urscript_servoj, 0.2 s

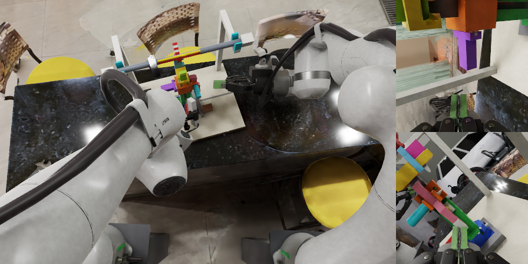R joints -4 41 5 -117 85 92 -110, 512 -33 116, -5 100 0, 71 4 -71, 0. L joints 11 -23 -45 -162 99 149 -53, 428 167 197, 83 29 -48, -46 -15 -87, 0. Camera 75 5 917, 32 2 -95, 4 -100 -1
servoj([-0.0773, 0.7119, 0.0946, -2.0375, 1.4913, 1.5999, -1.9266]) # right
rq_move(255) # right
servoj([0.1973, -0.4042, -0.7792, -2.8313, 1.7364, 2.5936, -0.9217]) # left
rq_move(255) # left

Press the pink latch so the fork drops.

servoj([0.2216, -0.3042, -0.7991, -2.7917, 1.8150, 2.5498, -0.9813]) # left
